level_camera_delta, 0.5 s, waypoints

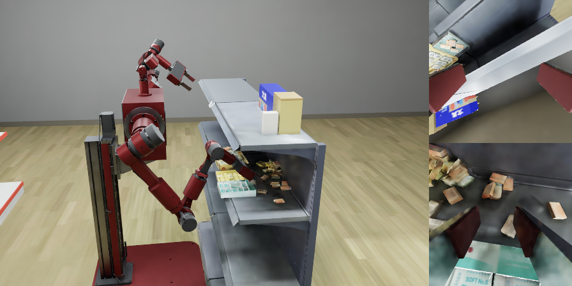R 204 763 1605, 75 63 20, 28 -3 -96, 41. L -143 447 2266, 76 64 12, 17 -37 92, 92. Camera 818, 0 34 94, 100 0 0

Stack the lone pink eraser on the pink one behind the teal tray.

R578512379504504496499 L501498502500500500500
